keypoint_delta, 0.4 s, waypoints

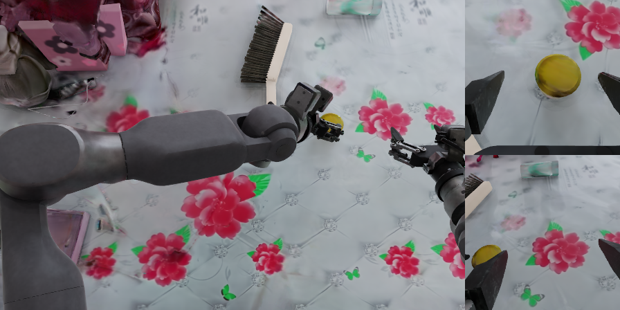R 343 683 377, -3 47 88, 100 0 3, 88. L 175 751 456, 49 69 54, 75 0 -67, 87. Camera 855, -5 90 43, 100 6 0

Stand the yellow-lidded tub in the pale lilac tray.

R500500500 L513496512508501468524501496
